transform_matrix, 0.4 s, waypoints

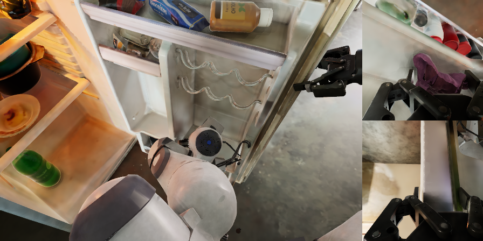R 403 -376 792, 49 63 -61, -79 61 0, 69. L 481 -156 379, 46 -7 -89, 11 99 -3, 88. Camera 74 -9 1218, 52 -11 -84, -21 -98 0
right matrix: -0.374 -0.789 0.488 0.403 -0.477 0.615 0.628 -0.376 -0.795 0.002 -0.606 0.792; gripper: 0.069
left matrix: -0.884 0.106 0.456 0.481 0.082 0.994 -0.074 -0.156 -0.461 -0.028 -0.887 0.379; gripper: 0.088

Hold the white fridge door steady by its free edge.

right matrix: -0.367 -0.794 0.486 0.404 -0.475 0.608 0.636 -0.370 -0.800 0.003 -0.600 0.796; gripper: 0.029
left matrix: -0.884 0.106 0.455 0.468 0.082 0.994 -0.073 -0.169 -0.460 -0.028 -0.888 0.384
